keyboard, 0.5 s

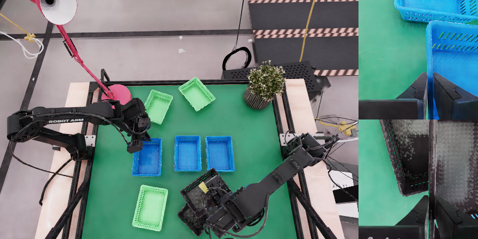R 116 862 51, -20 97 11, -55 -20 81, 5. L -158 895 298, 51 84 -19, -1 -22 -98, 5. Camera 1005, -3 92 40, 100 3 0

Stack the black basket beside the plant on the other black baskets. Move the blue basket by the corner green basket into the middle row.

R> a6 f5 s28 q7 x5 L> d8 f11 w14 x5
